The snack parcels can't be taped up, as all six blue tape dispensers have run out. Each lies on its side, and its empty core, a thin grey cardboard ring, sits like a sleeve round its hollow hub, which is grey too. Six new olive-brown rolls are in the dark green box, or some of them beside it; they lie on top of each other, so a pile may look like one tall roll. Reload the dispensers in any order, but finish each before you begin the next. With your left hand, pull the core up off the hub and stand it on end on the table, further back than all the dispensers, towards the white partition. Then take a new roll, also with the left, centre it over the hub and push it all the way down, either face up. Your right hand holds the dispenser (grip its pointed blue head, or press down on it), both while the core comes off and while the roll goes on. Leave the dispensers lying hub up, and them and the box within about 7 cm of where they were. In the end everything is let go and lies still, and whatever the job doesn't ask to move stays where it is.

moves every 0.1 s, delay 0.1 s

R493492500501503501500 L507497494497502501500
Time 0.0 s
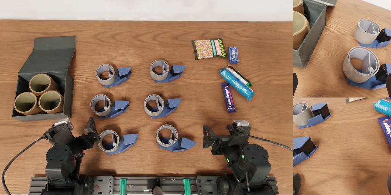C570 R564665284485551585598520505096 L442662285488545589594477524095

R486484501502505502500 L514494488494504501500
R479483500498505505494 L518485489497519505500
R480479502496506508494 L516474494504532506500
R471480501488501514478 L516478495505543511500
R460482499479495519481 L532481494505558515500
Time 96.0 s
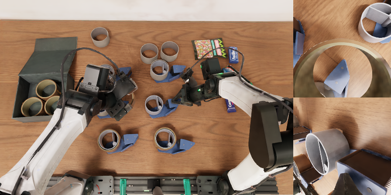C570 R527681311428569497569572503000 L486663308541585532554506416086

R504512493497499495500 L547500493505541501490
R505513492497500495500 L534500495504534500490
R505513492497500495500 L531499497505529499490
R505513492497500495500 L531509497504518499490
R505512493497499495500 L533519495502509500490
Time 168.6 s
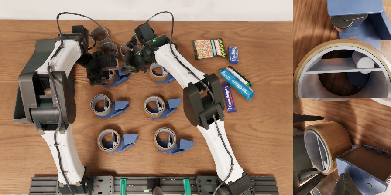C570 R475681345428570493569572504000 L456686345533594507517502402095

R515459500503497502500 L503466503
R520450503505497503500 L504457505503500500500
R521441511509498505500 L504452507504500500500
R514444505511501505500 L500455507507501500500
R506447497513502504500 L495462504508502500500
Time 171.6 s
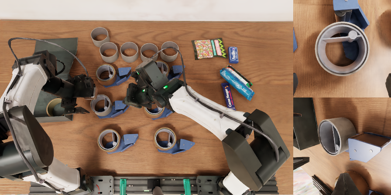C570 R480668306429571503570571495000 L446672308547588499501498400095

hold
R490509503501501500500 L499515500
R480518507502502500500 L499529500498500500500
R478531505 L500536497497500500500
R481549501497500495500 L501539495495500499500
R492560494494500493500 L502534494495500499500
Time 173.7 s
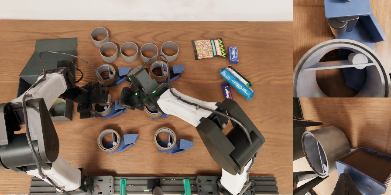C570 R473681308430571504571571494000 L455687308546589499502498400095

R504514495497500497500
R504513494497500497500
R504513494497500497500
R504513494497500497500
R504513494497500497500
R504513494497500497500
R504513494497500497500
R504513494497500497500 L500499501501500500468
R504513494497500497500 L500498502501500500468
R504513494497500497500 L501495504501500500484
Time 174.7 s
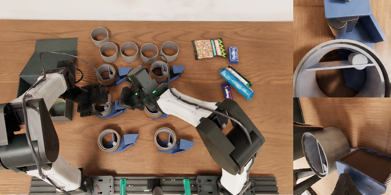C570 R473681308430571504571571494000 L455686308546589499502498400080

R504513494497500497500 L501493506502500500484
R504513494497500497500 L501485506501500500484
R504513494497500497500 L501477505
R504513495497500497500 L501468508
R504514495497500497500 L501462510502499499490
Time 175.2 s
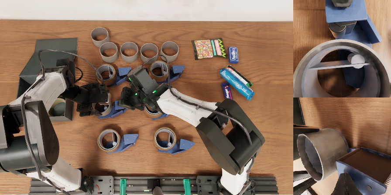C570 R473681308429571504571571494000 L455682307546589498501497400080

R504513495498500497500 L501461512
R504513495498500497500 L501461512
R504514495498500497500 L495467520
R504513495498500497500 L489473527502500500490
R504513495498500497500 L485482536501494500490
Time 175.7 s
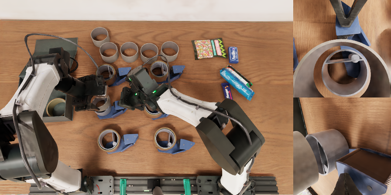C570 R473681308429571504570571494000 L455667311546589499502498400080

R504513495498500497500 L483494541499488499490
R504513495498500497500 L478501547498477498490
R504513495498500497500 L473502553498467498490
R504513495498500497500 L465505564498461500490
R504513495498500497500 L458508570495458501490
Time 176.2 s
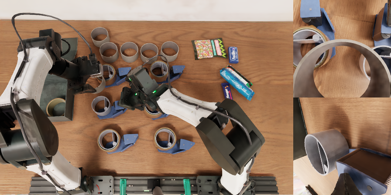C570 R473681308429571504570571494000 L448664330545588515526503404080

R504513495498500497500 L454511574494456501490
R504513495498500496500 L452513575494455501490
R504513495498500496500 L462513564495457500490
R504513495498500497500 L471514552495459500490
R504513495498500497500 L474517540494469500490
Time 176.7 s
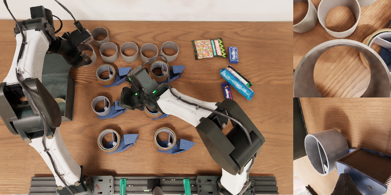C570 R473681308429571504570571494000 L436666360532588535572501430080

R504513495498500497500 L471521537494477500490
R504513495498500497500 L479529533496486501490
R504513495498500496500 L488536530498492502490
R504513495498500496500 L493543518496495502490
R504513495498500497500 L496548509495497501490
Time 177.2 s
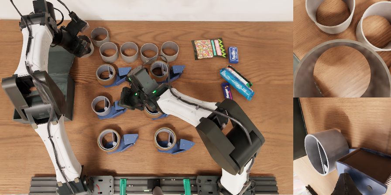C570 R473681308429571504570571494000 L433673370529588537580499440080

R504513496498500497500 L499546505495498502490
R504513495498500497500 L501545504496499502490
R504513495498500497500 L499540502495499502490
R504513495498500497500 L496535501495499502490
R504513495498500497500 L494528500496498502490
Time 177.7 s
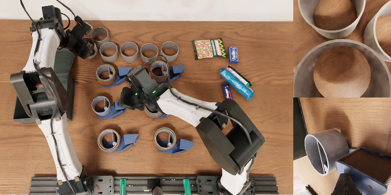C570 R473681308429571504570571494000 L434682373530588537580498440080

R504513495498500497500 L493522501497498502490
R504513495498500497500 L494520499497498502490
R504513495498500496500 L494521498496498502490
R504513495498500497500 L494521497496498502490
R504513495498500497500 L494520497496498502490
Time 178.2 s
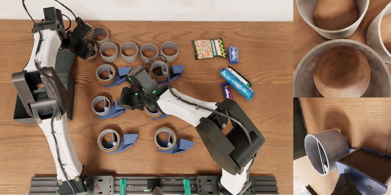C570 R473681308429571504570571494000 L434683374529588538580499440080

R504513495498500497500 L494519498496498502490
R504513495498500497500 L495516498496499502490
R504513495498500497500 L496508499
R504513495498500496500 L497499501
R504513495498500496500 L498498501
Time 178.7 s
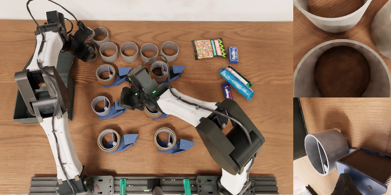C570 R473681308429571504570571494000 L433688373528589535581498441080

R504513495498500497500 L498498501
R504513496498500497500 L498498501
R504513495498500497500 L498499502
R504513495498500497500 L499499502
R504513495498500497500
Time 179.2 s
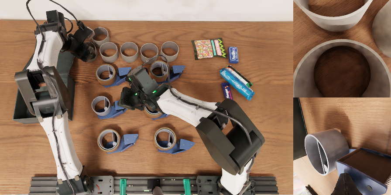C570 R473681308429571504570571494000 L433688373527590535581498441080

R504513495498500497500
R504513495498500496500
R504513495498500497500 L500497501501500500514
R504513495498500497500 L500496502501500500510
R504513495498500497500 L500492503502500500507
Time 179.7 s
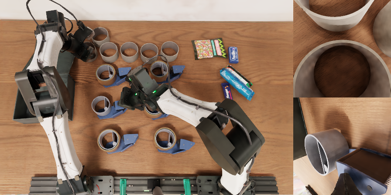C570 R473681308429571504570571494000 L433688373526590535581499441090

R504513495498500497500 L500488505503500499500
R504513495498500497500 L501481503
R504513495498500497500 L502475502501500499500
R504513495498500496500 L502466502
R504513495498500496500 L501460505
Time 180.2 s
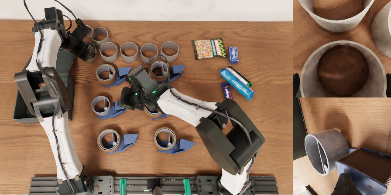C570 R473681308429571504570571494000 L432680373526590534581499442090

R504513495498500497500 L496450502505501499500
R504513496498500497500 L491443498507502499500
R504513495498500497500 L488457488505498499500
R504513495498500497500 L482472480503494499500
R504513495498500497500 L482479468499483498482
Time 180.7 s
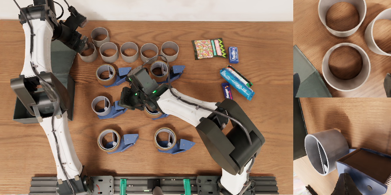C570 R473681308429571504570571494000 L430670371525590536582500443090

R504513495498500497500 L484474464497473499482
R504513495498500496500 L482470449496466499475
R504513495498500497500 L478472436495462499483
R504513495498500497500 L472477423494459499476
R504513495498500497500 L469482419493458500483
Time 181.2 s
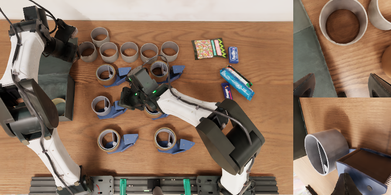C570 R473681308429571504570571494000 L422666346510594532598496481045

R504513495498500496500 L470486415492458500476
R504513495498500496500 L472489414492458501483
R504513495498500497500 L475491423492458501477
R504513496498500497500 L478492432492458501484
R504513495498500497500 L484495450495466501484
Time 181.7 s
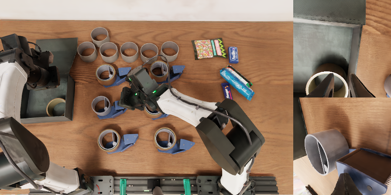C570 R473681308429571504570571494000 L414664318497598521596498527009

R504513495498500497500 L489497461497472500491
R504513495498500497500 L490503468500483501500
R504513495498500496500 L488508469503491503500
R504513495498500496500 L491516478502496502500
R504513495498500497500 L496521485499498501500
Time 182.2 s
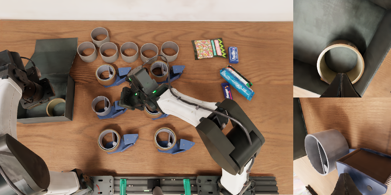C570 R473681308429571504570571494000 L409668307491598517588500548000

R504512496498500497500 L500520492
R504513495498500496500 L501521492
R504513495498500497500 L501517491
R504513495498500497500 L502511491
R504513495498500496500 L502506492
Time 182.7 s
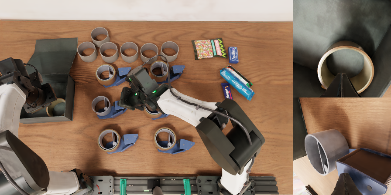C570 R473681308429571504570571494000 L408673307490598517588500548000

R504513495498500496500 L501505493
R504513495498500497500 L501505493
R504513496498500497500 L501505492
R504513495498500497500 L501503494
R504513495498500497500 L500499496
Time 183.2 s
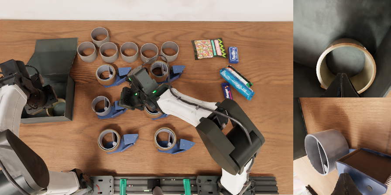C570 R473681308429571504570571494000 L409675305491598515588501548000

R504513495498500496500 L499497499
R504513495498500496500 L499497499
R504513495498500497500 L499496500
R504513496498500497500 L500496500
R504513495498500497500 L500496501
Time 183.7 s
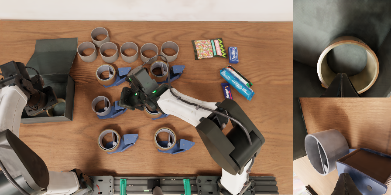C570 R473681308429571504570571494000 L408675305491598516588501548000

R504513495498500497500 L500497501
R504513495498500496500
R504513495498500496500
R504513495498500497500
R504513496498500497500 L502514500499500499500
R504513495498500497500 L505528499498499499500
R504513495498500497500 L506537497497499499500
